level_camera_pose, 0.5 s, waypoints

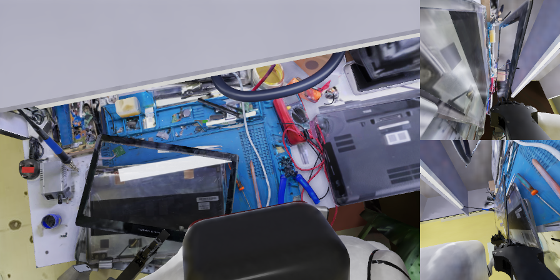R 26 760 -97, -99 1 17, -1 99 -13, 4. L -99 759 -87, 66 11 74, 1 -99 14, 4. Camera 850, 0 99 16, 100 0 0
R506690226401501517499599487004 L475690228566511574501401514004

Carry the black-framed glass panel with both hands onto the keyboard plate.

R505686276408505538500599489000 L474686275560509580499401511000
